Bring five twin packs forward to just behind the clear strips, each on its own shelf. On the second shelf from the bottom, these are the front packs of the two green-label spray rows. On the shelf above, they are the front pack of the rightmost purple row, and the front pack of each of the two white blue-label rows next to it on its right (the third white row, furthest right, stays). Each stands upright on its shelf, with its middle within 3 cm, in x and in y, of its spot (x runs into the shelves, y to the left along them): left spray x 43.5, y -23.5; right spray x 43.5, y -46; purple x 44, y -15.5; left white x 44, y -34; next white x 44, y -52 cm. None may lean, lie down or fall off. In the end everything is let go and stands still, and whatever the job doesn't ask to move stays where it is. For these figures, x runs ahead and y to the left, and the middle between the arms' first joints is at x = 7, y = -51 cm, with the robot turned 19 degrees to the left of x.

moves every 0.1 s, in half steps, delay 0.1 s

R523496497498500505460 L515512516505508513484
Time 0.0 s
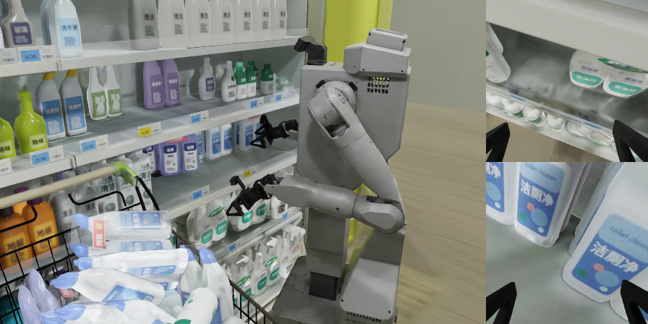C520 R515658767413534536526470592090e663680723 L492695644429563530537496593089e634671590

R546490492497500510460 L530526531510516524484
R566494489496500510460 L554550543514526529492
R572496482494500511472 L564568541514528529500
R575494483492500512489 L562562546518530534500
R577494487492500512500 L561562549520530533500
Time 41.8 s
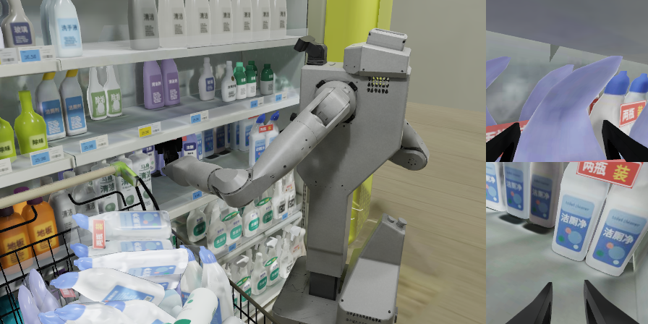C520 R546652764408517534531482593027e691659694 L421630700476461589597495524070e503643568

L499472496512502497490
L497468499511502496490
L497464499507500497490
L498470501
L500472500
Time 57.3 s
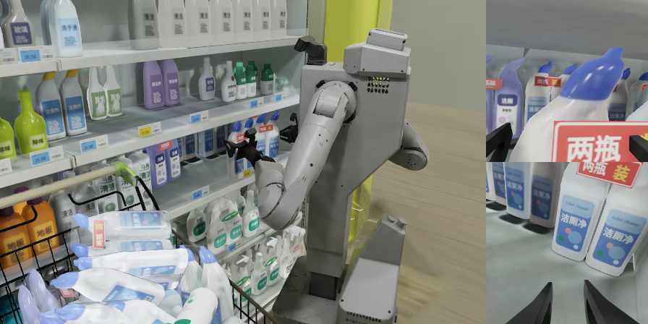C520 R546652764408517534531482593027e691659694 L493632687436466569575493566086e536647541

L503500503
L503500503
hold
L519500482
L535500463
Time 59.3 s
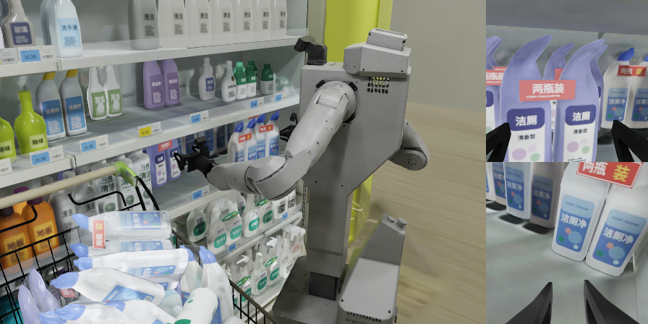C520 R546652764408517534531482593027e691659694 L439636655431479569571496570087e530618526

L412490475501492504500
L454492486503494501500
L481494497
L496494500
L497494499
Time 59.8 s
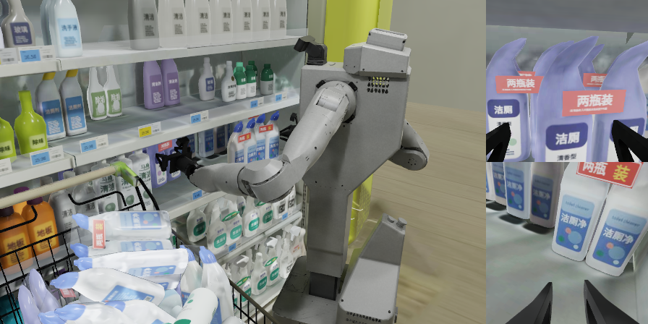C520 R546652764408517534531482593027e691659694 L428635652429478567569496573087e528622529

L497494497
L497494497
L497496499
Le508518503
Le519536505
L502506499e529552508
L510526503e537562511
L507520501e543572517
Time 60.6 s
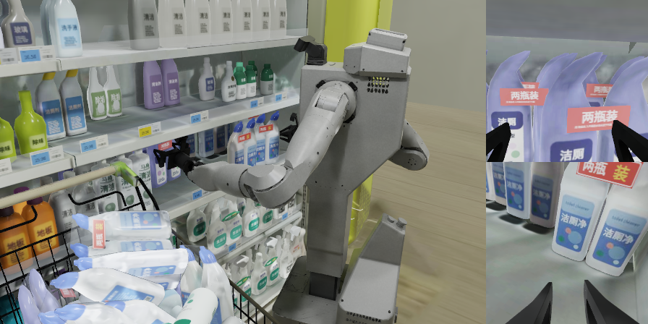C520 R546652764408517534531482593027e691659694 L427634652428477566568496573087e531629531

L500504496e545576521
L496496491e546576525
L496494489e548578528
L498500490e552580533
L498508490e553582537
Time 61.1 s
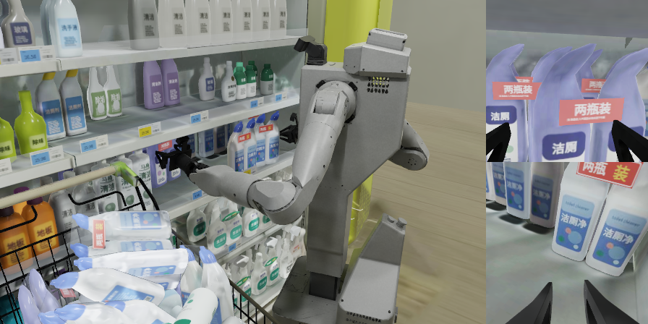C520 R546652764408517534531482593027e691659694 L427633653429476566569496573087e538643536

L498506490e551580542
L496500489e549578547
L495498487
L496498489
L497498493
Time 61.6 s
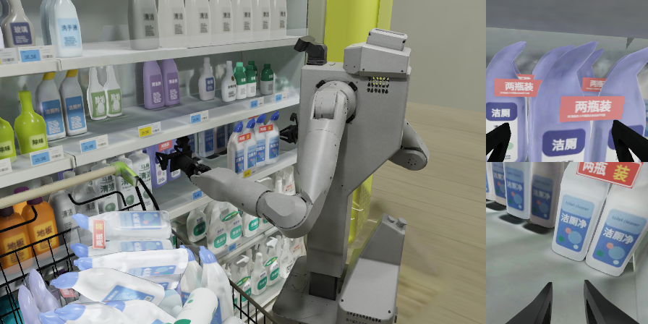C520 R546652764408517534531482593027e691659694 L428635653428476566568494573087e545654542

L498498494
L496496495
L500500500
hold
hold
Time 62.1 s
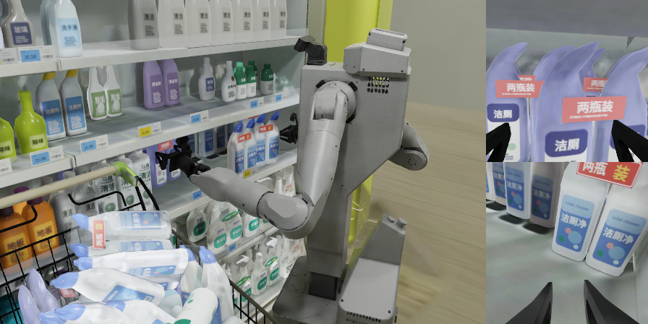C520 R546652764408517534531482593027e691659694 L427634652428477566568496573087e546655543

hold
hold
hold
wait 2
L481492516507500508500
L463486532514498514500
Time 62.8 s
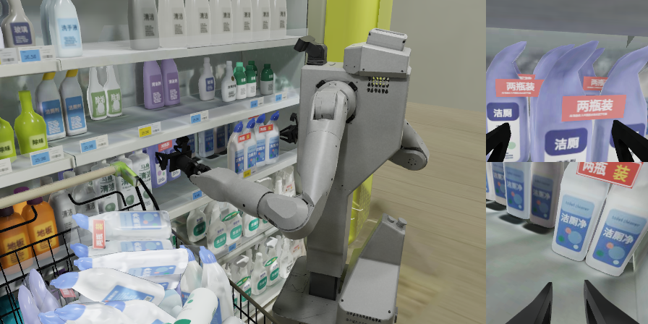C520 R546652764408517534531482593027e691659694 L427634653429475566569497573087e545657546

L448480542517496515500
L447474545517496515500
L450478537513498510500
L455484533509498505500
L464490529
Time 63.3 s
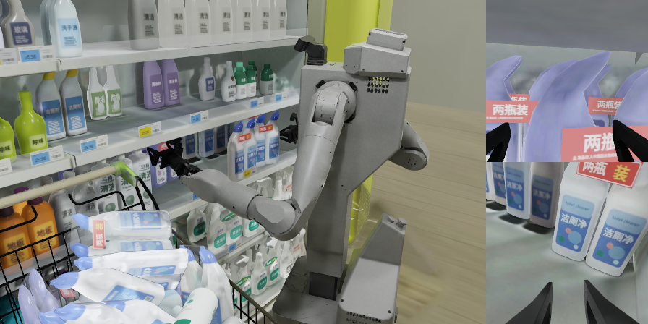C520 R546652764408517534531482593027e691659694 L417631662430463561568495574087e538665559

L469494525
L481494512500500500460
L493494505500500500460
L497496499500500500460
L497496499500500500460
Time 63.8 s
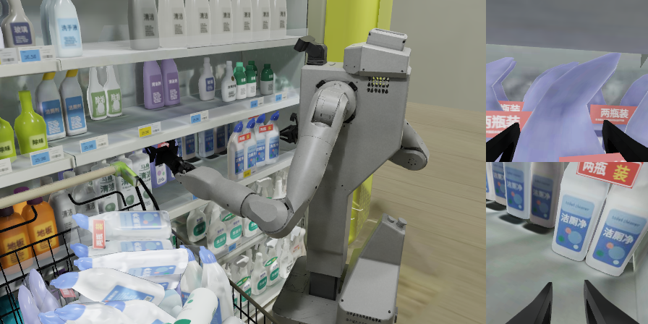C520 R546652764408517534531482593027e691659694 L412630666431462561568495573071e534667565

L499498498500498500460
L499500498500498500460
L499486498507500501490
L499470498515502505490
L500466500510504504490
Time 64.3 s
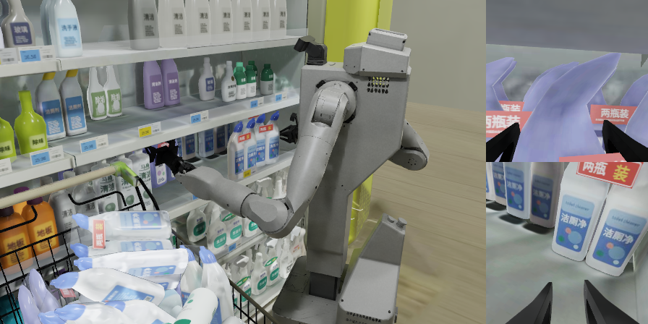C520 R546652764408517534531482593027e691659694 L412630666431461561568495573071e534667565

L497464499507502501490
L500466500
L504468499506500504490
L504468499506500504490
L504468499506502504490
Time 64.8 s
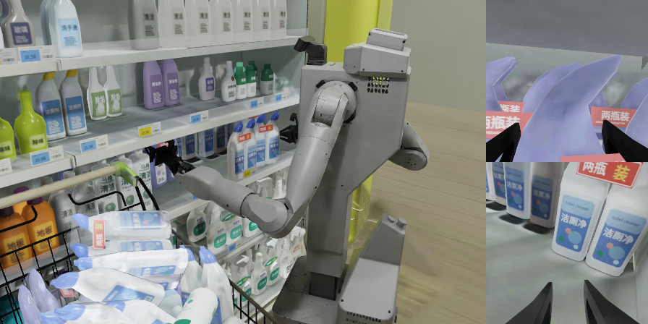C520 R546652764408517534531482593027e691659694 L411630666431461561568493573070e533667566

L506468498506502504490
L504468499506500504490
L504472499504500505490
L504474499505500507490
L501476497504500505490
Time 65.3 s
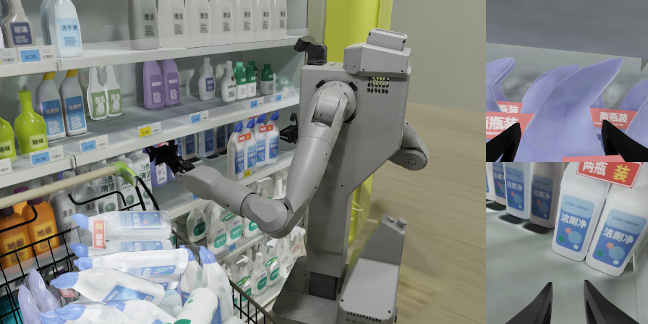C520 R546652764408517534531482593027e691659694 L412629666431461561568492573069e533667566

L499482496
L499484496
L499488496
L499492498
L500496500
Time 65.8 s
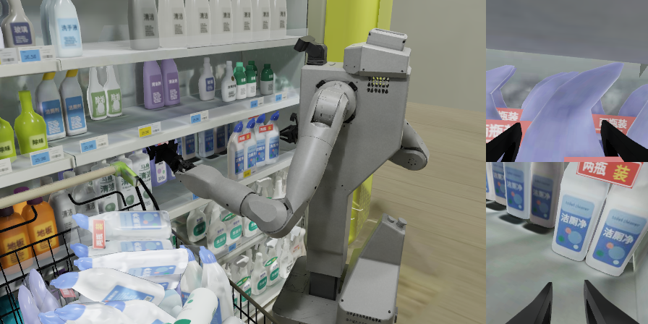C520 R546652764408517534531482593027e691659694 L412627666431459560568492572068e533667566

hold
L511500496501502502490
L523500493503502503490
L542502487504504505490
L554510485503506503490
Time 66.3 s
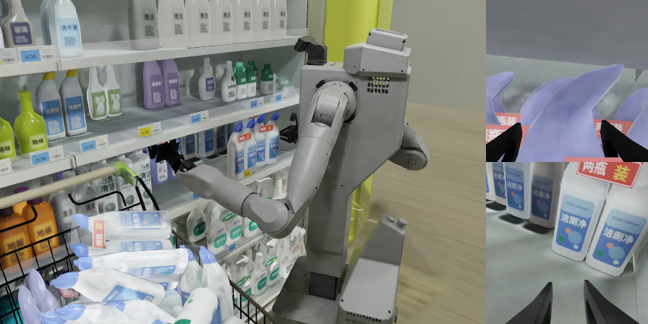C520 R546652764408517534531482593027e691659694 L416625665433456560569492571068e536667564

L558516483501506502490
L557516481503506501490
L557512481500506500490
L559510481500506500490
L560510483499506498490
